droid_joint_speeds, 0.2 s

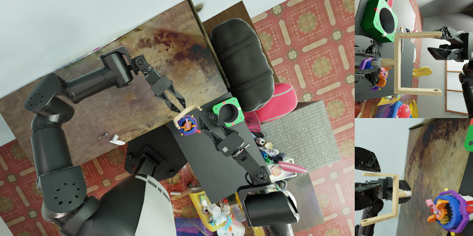R joints 99 -132 -108 -115 111 -40 -24, 442 60 264, 10 85 -52, -99 10 -3, 22. L joints -35 61 -45 -92 49 -4 -73, 406 138 167, -12 -96 -27, -99 13 -1, 18. Camera 416 173 819, -8 -7 -99, 66 -75 0

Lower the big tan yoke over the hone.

[0.05, -0.05, -0.09, 0.10, -0.16, 0.03, 0.06, 0.75, 0.00, 0.00, 0.00, 0.00, 0.00, 0.00, 0.00, 1.00]
